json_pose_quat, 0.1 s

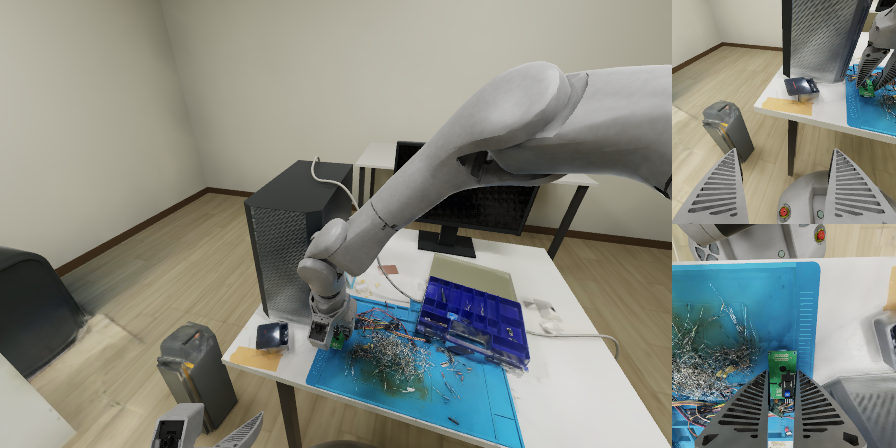R 368 18 31, 30 -9 -95, 31 95 1, 34. L 147 233 67, 76 2 -65, 2 -100 -1, 119. Base. Camera -115 24 641, 87 0 -50, 0 -100 0
{"right": {"position": [0.368, 0.018, 0.031], "rotation": [0.156, 0.157, 0.975, -0.022], "gripper": 0.034}, "left": {"position": [0.147, 0.233, 0.067], "rotation": [0.009, -0.908, -0.004, -0.420], "gripper": 0.119}, "base": [0.000, 0.000, 0.000]}

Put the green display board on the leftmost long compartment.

{"right": {"position": [0.370, 0.017, 0.041], "rotation": [0.158, 0.158, 0.974, -0.022], "gripper": 0.029}, "left": {"rotation": [0.009, -0.908, -0.005, -0.419]}, "base": [0.000, 0.000, -0.001]}
